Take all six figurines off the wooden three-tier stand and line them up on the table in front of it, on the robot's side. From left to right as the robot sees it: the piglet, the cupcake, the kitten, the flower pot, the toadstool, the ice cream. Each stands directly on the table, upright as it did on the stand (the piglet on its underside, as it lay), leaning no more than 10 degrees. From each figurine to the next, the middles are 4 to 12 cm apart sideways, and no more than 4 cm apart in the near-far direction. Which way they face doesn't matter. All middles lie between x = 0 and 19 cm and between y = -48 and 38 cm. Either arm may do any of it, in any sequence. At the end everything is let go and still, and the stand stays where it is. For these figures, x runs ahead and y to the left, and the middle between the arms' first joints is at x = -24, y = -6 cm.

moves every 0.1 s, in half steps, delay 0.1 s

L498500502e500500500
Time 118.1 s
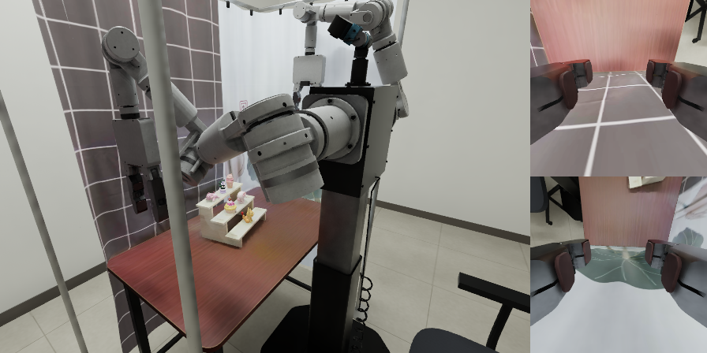C521 R551545584498600497420500560101e605444525 L413598422505600495579493439102e456551439

R499504496 L494498511500500502500e502498502
R497504496 L485496521499500504500e502496502
L479494530499500504500e503496504
L477492541499500506500e505494503
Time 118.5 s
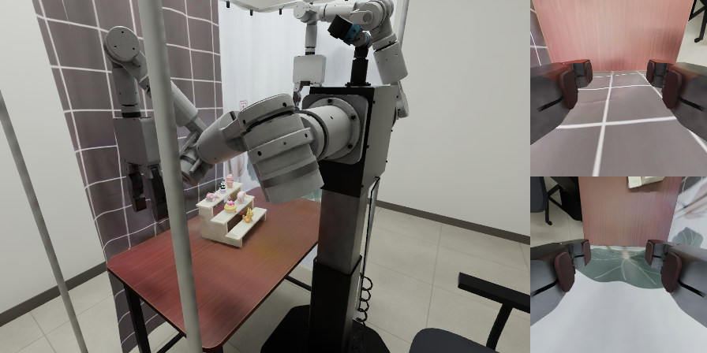C521 R551545584498600497420500560101e605443525 L410597426503600494579494439102e456551439

L475490551499500508500e507494505
L474490561499502508500e507494505
L476490571502502510500e507492505
L482490578502500510500e507492507
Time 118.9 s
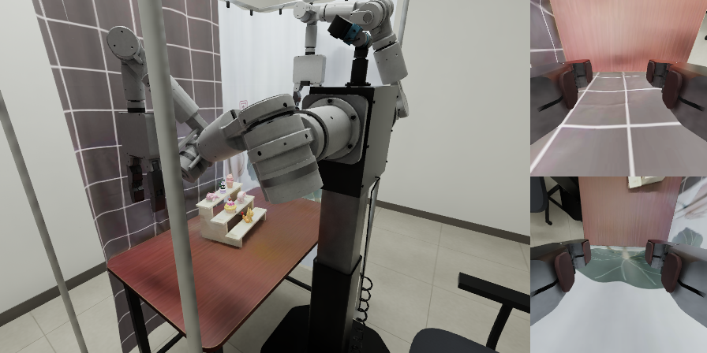C521 R551545584498600497420500560101e605443525 L404595439495600494579500439102e457549440

L489492587501500508500e507490507
L496494592503498508500e507490507
L505496597505498505500e509490506
L516498599505498503500e507488507
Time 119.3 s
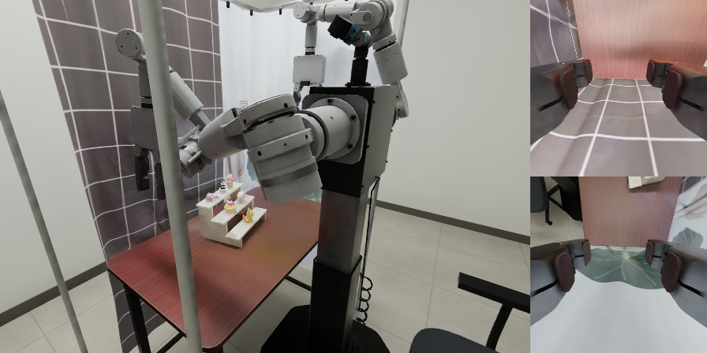C521 R551545584498600497420500560101e605443525 L403594458490599496580506441102e459548441

L526502599505498503500e509490506
L535506595506496501500e509492504
L545510591506494499500e507492505
L552514584504494497500e509490504
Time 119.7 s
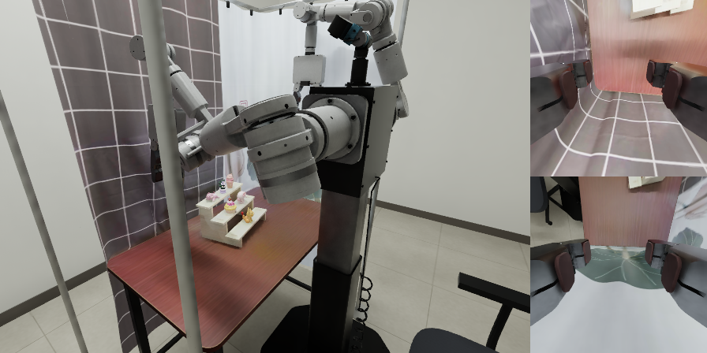C521 R551545584498600497420500560101e605443525 L410595479488599499583509444102e461546442

L559516577503494495500e509490504
L563518568503492493500e507490505
L563520558503492491500e507490505
L562520550501492492500e507492505
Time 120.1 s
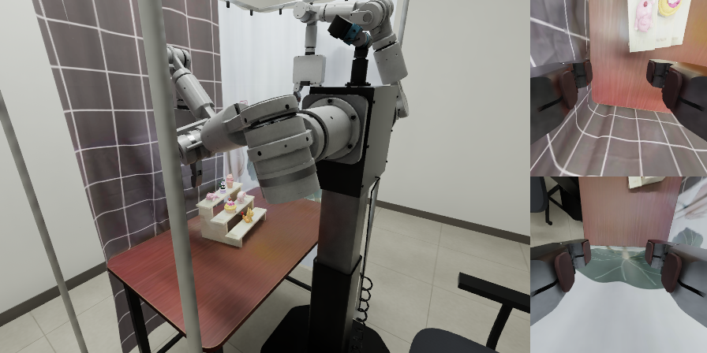C521 R551545584498600497420500560101e605443525 L422599494492600500586507450102e462544443

L560518542501490492500e507492503
L555516533501490492500e505494503
L548514528501492492500e505496503
L538512520499494494500e504496501
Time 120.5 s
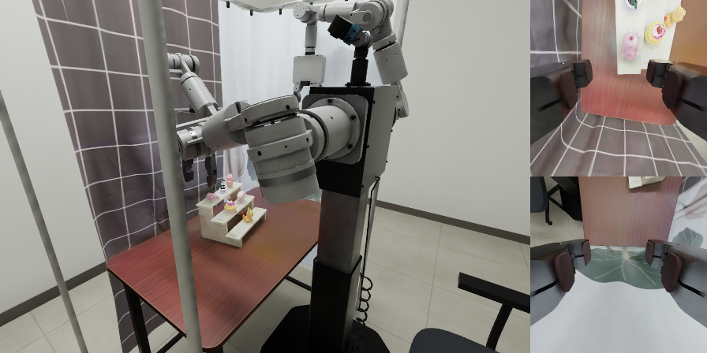C521 R551545584498600497420500560101e605443525 L434603501498600500590502456102e464543444

L529508513499496496500e502498502
L518504509e502500502
L507500507e500500500
L505498503
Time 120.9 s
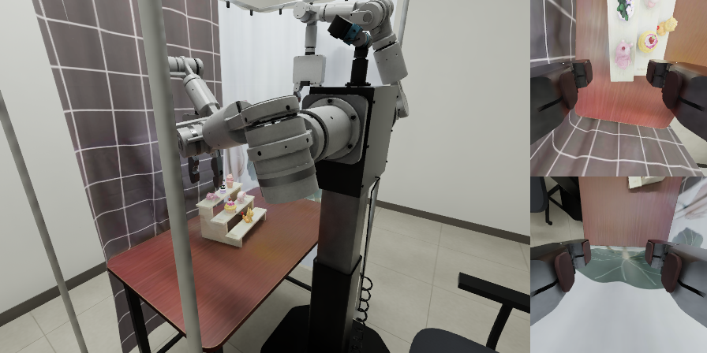C521 R551545584498600497420500560101e605443525 L437604503499600499590500457102e464543444

L502498502
L503500504
L503498504
L503498504
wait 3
L502512498500498500463
L503524495500498500463
L505528495
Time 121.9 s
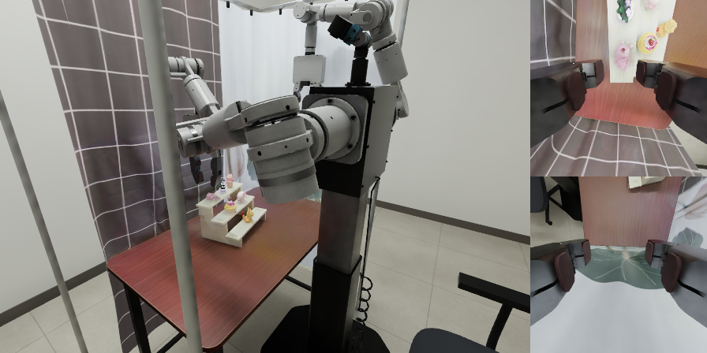C521 R551545584498600497420500560101e605443525 L438606503499600500591501458062e464544444

L505528495
L503526495e488524488
L504522497e483520487
L499520494
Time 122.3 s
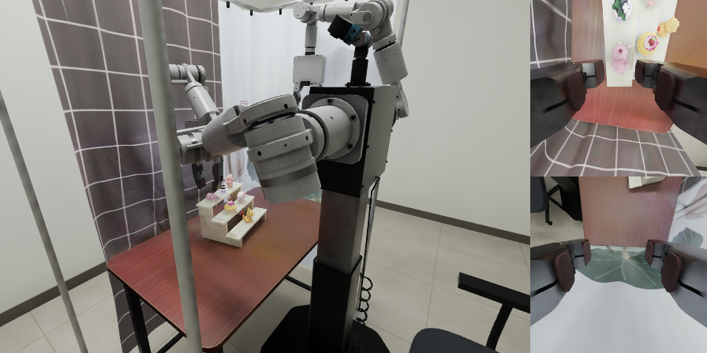C521 R551545584498600497420500560101e605443525 L439611502499600499591501458066e463550442

L499518496
L500518500
L502516500
L500514500
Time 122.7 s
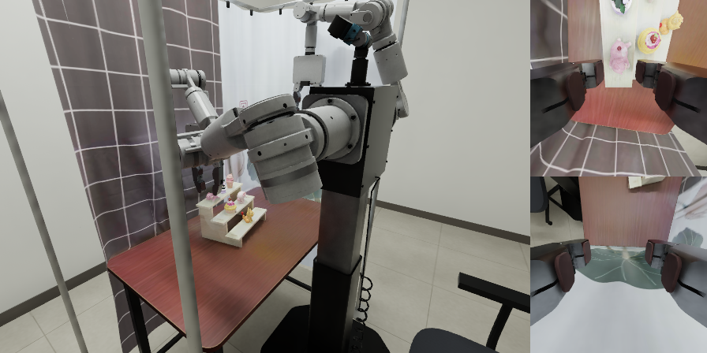C521 R551545584498600497420500560101e605443525 L440615501499600499591500458065e462553441

L500512500e486508490
L502510500e486506488
L495510497
L498510498
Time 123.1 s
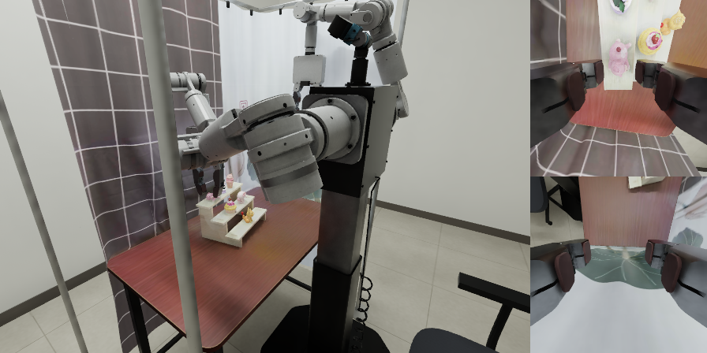C521 R551545584498600497420500560101e605443525 L439617502499600500591501458065e461554440

L500508500
L502508500
L500506500
L500506500
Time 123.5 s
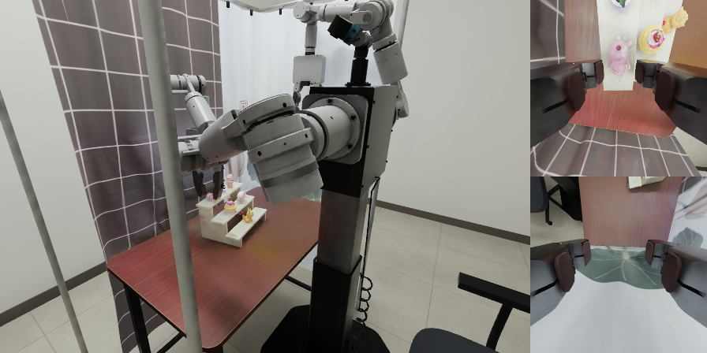C521 R551545584498600497420500560101e605443525 L440619501499600499591500458065e461555439

L500506500e488502492
L500506500e486500490
L496504499
L498504498
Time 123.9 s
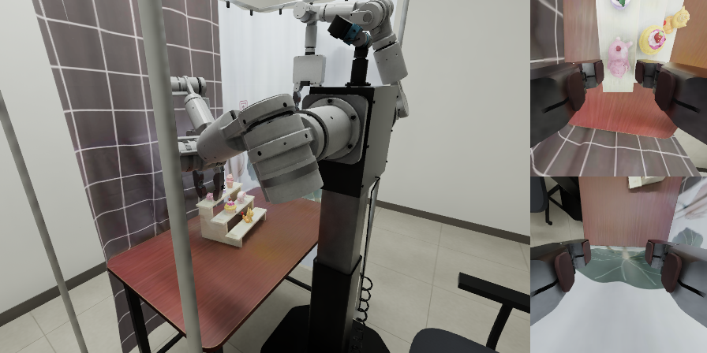C521 R551545584498600497420500560101e605443525 L440620501499600499591500458065e460556438

L500504500
L500506500
L500506500
L500504500
L500504500
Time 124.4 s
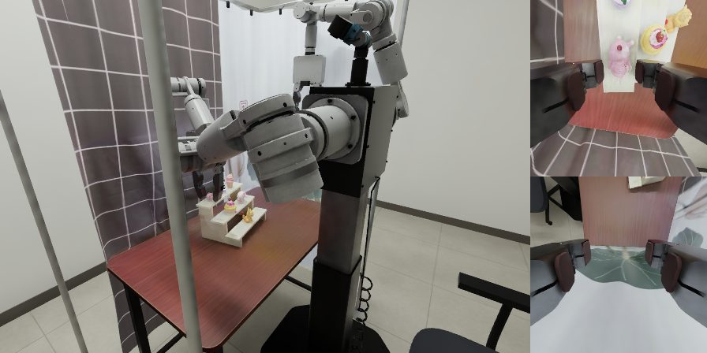C521 R551545584498600497420500560101e605443525 L439621501499600499591500458065e460557438

L500504500
L500504500
Le491500494
Le491500494
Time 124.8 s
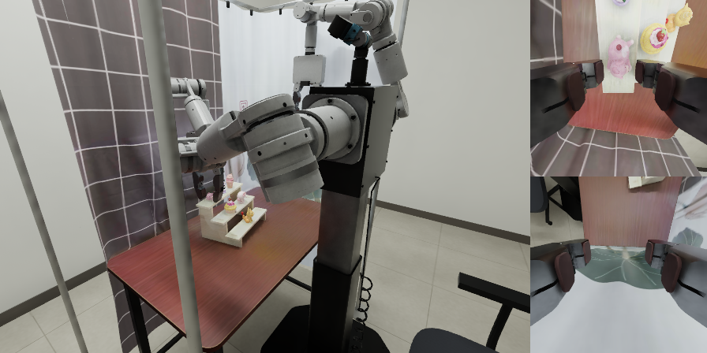C521 R551545584498600497420500560101e605443525 L440622501500600499591500458065e459557438

hold
hold
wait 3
L502500500500500500466
L500500500500500500466
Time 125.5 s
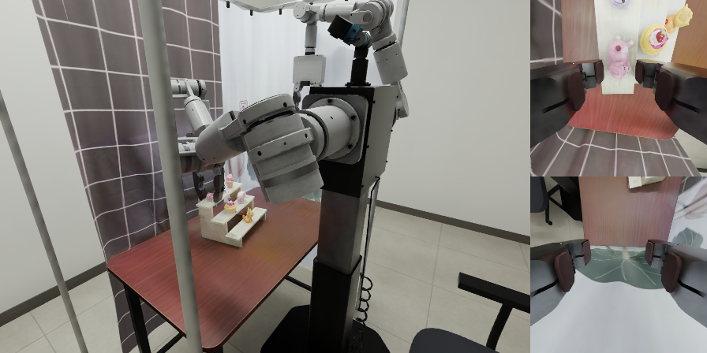C521 R551545584498600497420500560101e605443525 L440622502499600500591501458036e459557437

L500500500500500500505
hold
hold
L500500500500500500507
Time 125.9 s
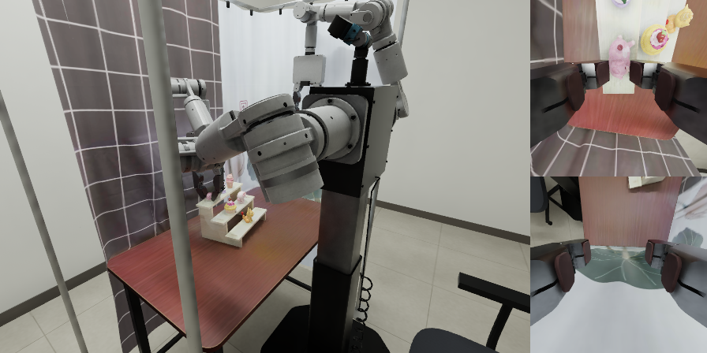C521 R551545584498600497420500560101e605444525 L440622502499600500591501458028e459557437

hold
hold
L500500500500500500507
hold
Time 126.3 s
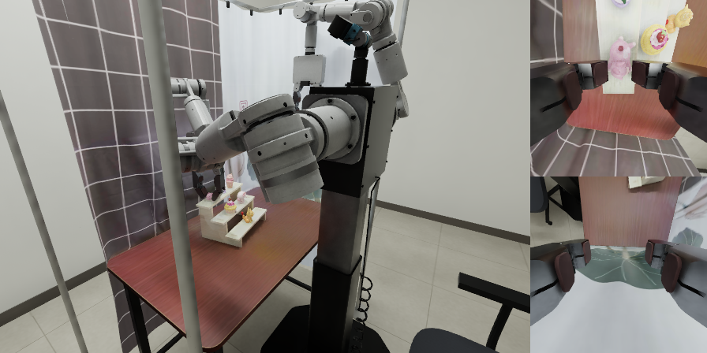C521 R551545584498600497420500560101e605444525 L440622502499600500591501458031e459557437

hold
L500500500500500500506
hold
hold
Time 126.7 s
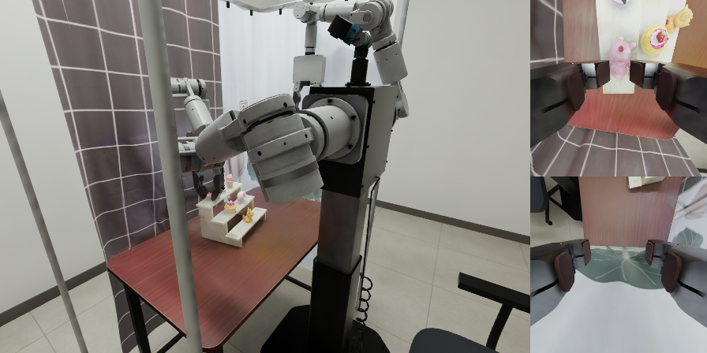C521 R551545584498600497420500560101e605444525 L440622502499600500591501458030e458557437

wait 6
L506482497
L511464496
L532454488
L553450478
